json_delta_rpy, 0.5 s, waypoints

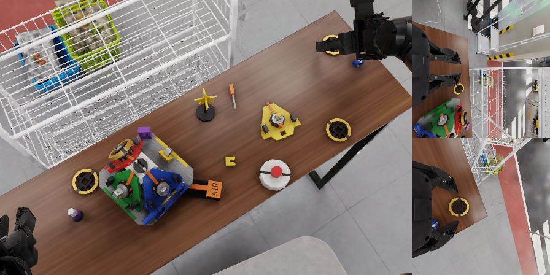R 544 -605 63, 48 -18 -86, -36 -93 -1, 86. L 486 302 238, 71 -4 -70, -4 -100 1, 26. Camera 152 51 1089, 31 -18 -93, -51 -86 0

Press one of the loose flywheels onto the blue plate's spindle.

{"right": {"position": {"x": 5.9, "y": -2.1, "z": -9.3}, "rotation": {"roll": 0.1, "pitch": 0.0, "yaw": 0.0}, "grip": 0.49}, "left": {"position": {"x": -0.1, "y": 0.0, "z": -0.1}, "grip": 0.27}}
